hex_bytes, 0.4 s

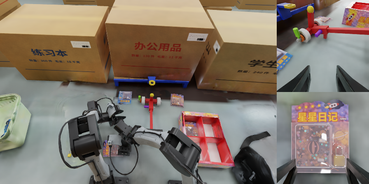R -98 846 253, -41 91 -1, -4 0 100, 81. L -93 768 425, 86 35 37, 40 0 -92, 44. Camera 863, 1 79 62, 100 -1 0

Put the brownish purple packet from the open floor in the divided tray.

7DA7D77A88297B183699C8008008008008008008B9
